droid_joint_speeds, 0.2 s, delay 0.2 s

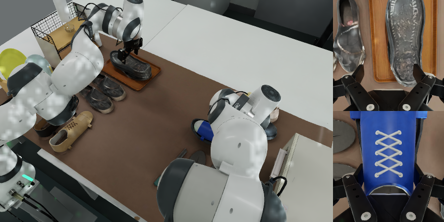R joints 15 10 -12 -119 20 130 -96, 570 -321 85, -2 24 -97, 100 -2 -3, 72. L joints 115 -57 -103 -72 -43 96 -76, 696 271 159, 3 22 -98, 99 -13 0, 87. Camera -6 -375 965, 51 31 -80, 52 -85 1

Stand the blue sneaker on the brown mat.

[-0.01, 0.01, 0.01, 0.01, 0.00, -0.02, -0.01, 0.63, 0.00, 0.00, 0.00, 0.00, 0.00, 0.00, 0.00, 0.00]
